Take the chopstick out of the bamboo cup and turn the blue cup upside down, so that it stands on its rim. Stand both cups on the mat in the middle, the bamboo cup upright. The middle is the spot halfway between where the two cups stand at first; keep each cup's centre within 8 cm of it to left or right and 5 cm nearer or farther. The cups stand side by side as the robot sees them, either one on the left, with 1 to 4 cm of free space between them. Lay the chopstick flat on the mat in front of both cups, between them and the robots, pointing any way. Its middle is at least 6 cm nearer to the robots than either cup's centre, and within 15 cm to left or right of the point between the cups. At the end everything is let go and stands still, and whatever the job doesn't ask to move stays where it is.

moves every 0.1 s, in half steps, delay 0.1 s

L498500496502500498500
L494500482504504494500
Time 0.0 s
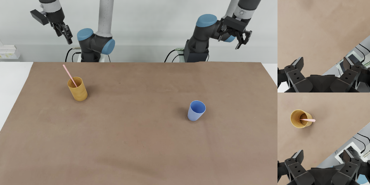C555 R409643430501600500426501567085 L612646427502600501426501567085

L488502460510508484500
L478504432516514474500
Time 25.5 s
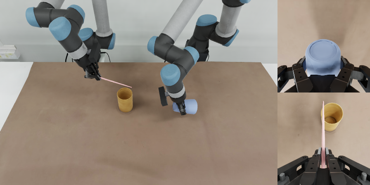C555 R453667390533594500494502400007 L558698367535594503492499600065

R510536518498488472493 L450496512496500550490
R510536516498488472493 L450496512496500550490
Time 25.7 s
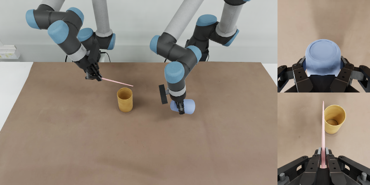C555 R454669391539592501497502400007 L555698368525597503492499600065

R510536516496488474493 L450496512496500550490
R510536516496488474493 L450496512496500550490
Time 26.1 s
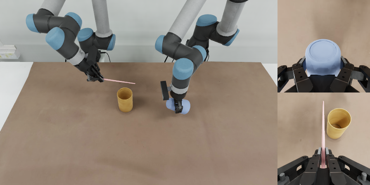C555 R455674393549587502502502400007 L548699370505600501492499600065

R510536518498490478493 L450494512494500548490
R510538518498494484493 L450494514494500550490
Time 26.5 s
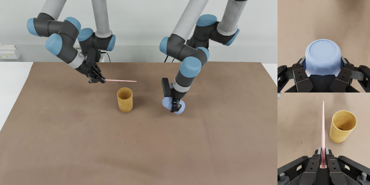C555 R456678395556583504506501400007 L542699371485599499492500600065

R508538516 L450492512496500550490
R508538516 L450492512496500550490
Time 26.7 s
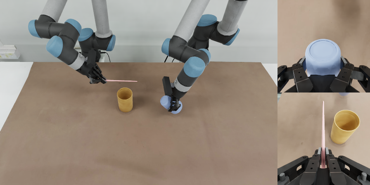C555 R457681396557582504507501400007 L539699372475597499492500600065

R508538516 L450494512496500548490
R508538516 L450496514496500548490
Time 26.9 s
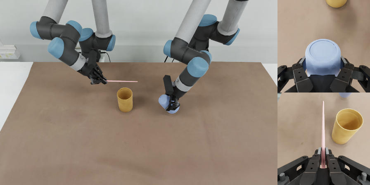C555 R457683397558581504507500400007 L536698373465594498493500600065

R508538516 L452498514496500548490
R510540516 L452498514496500548490
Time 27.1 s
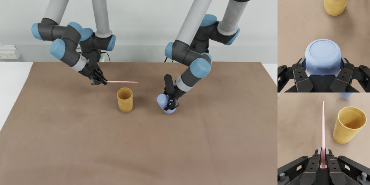C555 R458686398558581504507500400007 L533698374456590497493500600065

R510540516 L452498514496500550490
R510540514 L452498514498500550490
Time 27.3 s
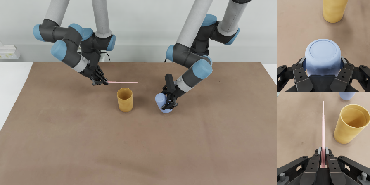C555 R458688399558581504507500400007 L530698375447585496493500600065

R508540514 L452498514498500550490
R508540512 L452498514498500548490
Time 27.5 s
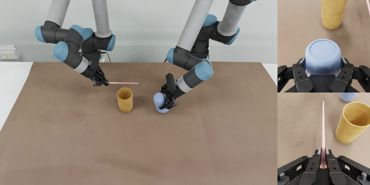C555 R459691400558581504507500400007 L527698375438579495493500600065

R508542512 L454498514498500548490
R506542510 L454498514498500540490
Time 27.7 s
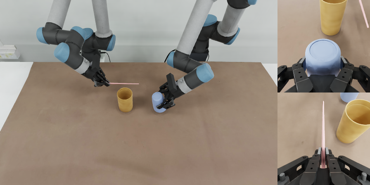C555 R459693401558581504507500400007 L524698376431572495493500600065

R506544508 L454498514498500532490
R504546506 L454498514498500524490
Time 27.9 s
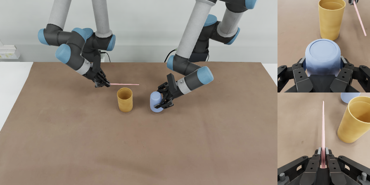C555 R460696402558581504507500400007 L521698377424565495493500600065

R504546506 L454500516498500518490
R504546504 L452500516500500514490
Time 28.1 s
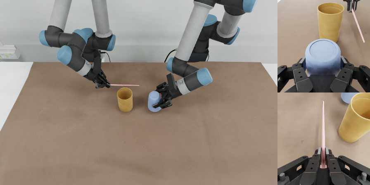C555 R460698402558581504507500400007 L518698378421561494493500600065

R504546504 L450500516500500514490
R504546504 L450500516500500512490
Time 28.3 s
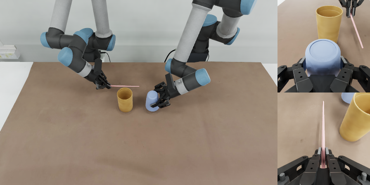C555 R460701403558581504507500400007 L516698379419559494493500600065

R504546504 L450500514500500512490
R504544504 L452504514500500510490
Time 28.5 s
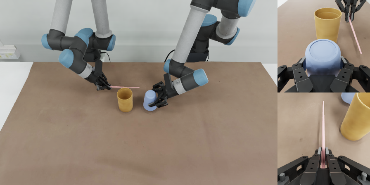C555 R460704403558581504507500400007 L513698380418557494492500600065

R504544502 L452510514500502506490
R502542502 L460516512
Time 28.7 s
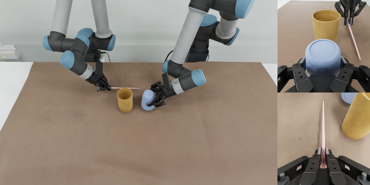C555 R460706403558581504507500400007 L510698380417555494492500600065

R502538500 L468522508
R502534500 L478522504
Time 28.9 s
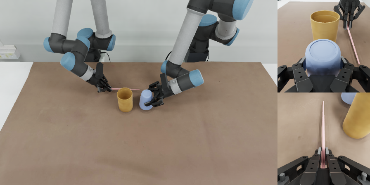C555 R460709403558581504507500400007 L508699381416554494493500600065

R502530500 L484522502
R502522500 L490516500
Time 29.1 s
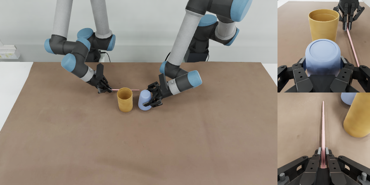C555 R461711403558581504507500400007 L507701382416554494493500600065

R502514500 L492510500
R500508500500500500527 L494506500498500502520
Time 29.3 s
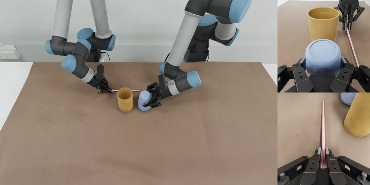C555 R461712403558581504507500400007 L506702382416554494493500600065

R500504500500500500527 L496502500498500502520
R500502500500500500527 L496500500498500502520
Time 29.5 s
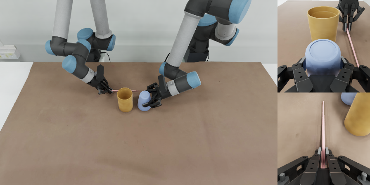C555 R461713404558581504507500400007 L506703382416554494493500600065

R500500500500500500527 L498498500500500500520
R500500500500500500522 L498498500500500500519
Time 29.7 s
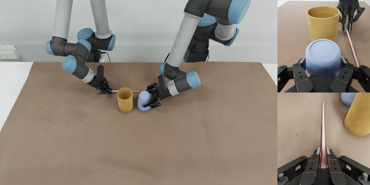C555 R461713404558581504507500400019 L506703382416554494493500600073

R500498500500500500507 L500498500500500500505
hold
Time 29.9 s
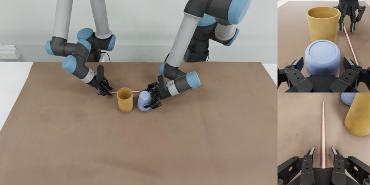C555 R461713404558581504507500400034 L506703382416553494493500600085

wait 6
R494466498 L526480502
R490436496 L550464502
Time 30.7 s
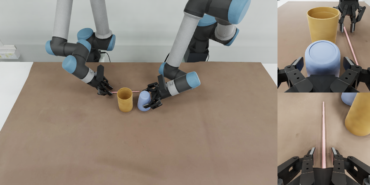C555 R461713404558581504507500400034 L506703382416553494493500600085

R478392496500500500540 L580432504
R466358496500500500540 L602406507
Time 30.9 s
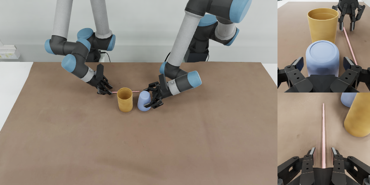C555 R460710404558581504507500400034 L508701382416553494493500600085

R460352496500500500540 L602394507
R458354498500500500540 L594392506
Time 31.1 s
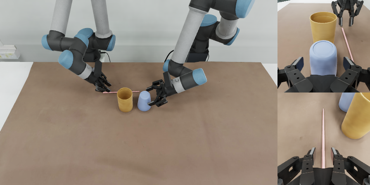C555 R459702403558581504507500400038 L513696382416553494493500600085

R468392498500500500540 L568420506
R478428500500500500529 L544446504
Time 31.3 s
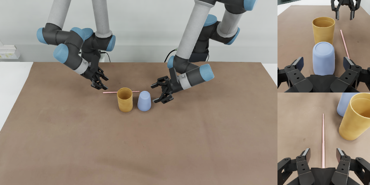C555 R456693403558581504507500400063 L519689383416553494493500600085

R486460500500500502514 L526472502
R492482500500500502511 L514486500
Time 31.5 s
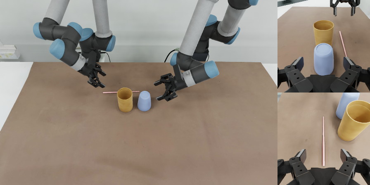C555 R455688403558581504507500400076 L522685383416553494493500600085

R494492500500500502507 L508494500
R494498498 L506498500
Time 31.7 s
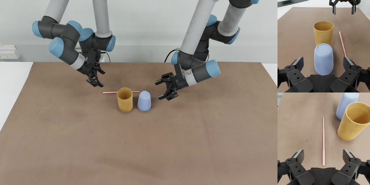C555 R455687403558581505507500400084 L523684383416553494493500600085

R496500498
hold
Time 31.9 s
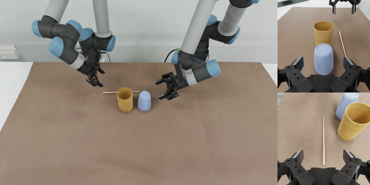C555 R454686403558581505507500400085 L523684383416553494493500600085

hold
hold
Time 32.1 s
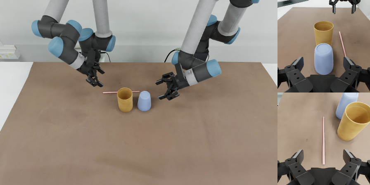C555 R454686403558582504507500400085 L524684383416553494493500600085

hold
hold
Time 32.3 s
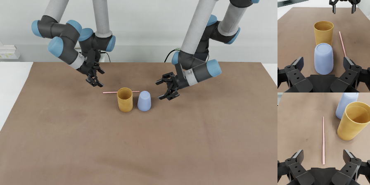C555 R454686403558582504507500400085 L524684383416553494493500600085

hold
hold
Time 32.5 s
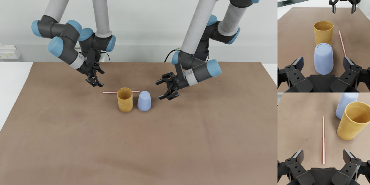C555 R454686403558582504507500400085 L524684383416553494493500600085

hold
hold
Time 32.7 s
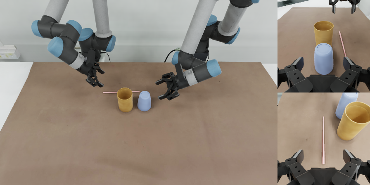C555 R454686403558582504507500400085 L524684383416553494493500600085

hold
hold
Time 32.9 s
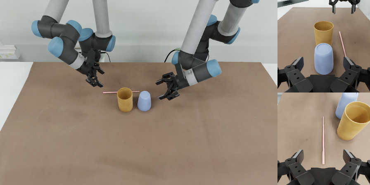C555 R454686403558582504507500400085 L524684383416553494493500600085

hold
hold
